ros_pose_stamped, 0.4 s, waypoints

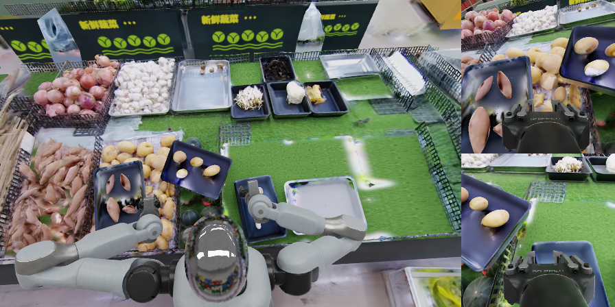R 445 -121 144, 66 10 -74, 13 -99 -1, 36. L 426 343 147, 74 23 -63, 10 -97 -23, 36. Camera -128 -30 1363, 53 -2 -85, -6 -100 -1
right_pose: {position: {x: 0.4454, y: -0.1211, z: 0.1439}, orientation: {x: -0.931, y: -0.059, z: -0.359, w: 0.030}}
right_gripper: {position: 0.0359}
left_pose: {position: {x: 0.4258, y: 0.3429, z: 0.1474}, orientation: {x: -0.903, y: 0.003, z: -0.410, w: 0.127}}
left_gripper: {position: 0.0365}

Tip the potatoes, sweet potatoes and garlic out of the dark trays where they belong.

right_pose: {position: {x: 0.3430, y: -0.0907, z: 0.0472}, orientation: {x: -0.968, y: -0.049, z: -0.170, w: -0.180}}
right_gripper: {position: 0.0357}
left_pose: {position: {x: 0.4255, y: 0.3782, z: 0.0896}, orientation: {x: -0.895, y: -0.037, z: -0.364, w: 0.254}}
left_gripper: {position: 0.0356}
